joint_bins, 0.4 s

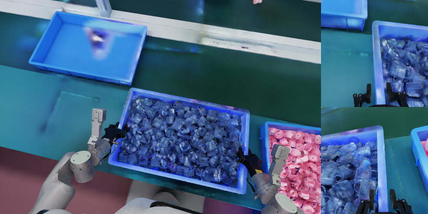R joints -43 9 11 -129 24 40 5, 314 -265 69, 75 14 -65, 0 -98 -20, 31. L joints 48 32 -9 -131 -51 29 15, 316 263 65, 75 -14 -65, -1 -98 21, 32. Camera 139 53 860, 35 7 -93, 20 -98 0

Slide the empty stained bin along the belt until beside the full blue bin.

143 129 132 123 134 148 124 118 114 130 121 124 114 146 135 116
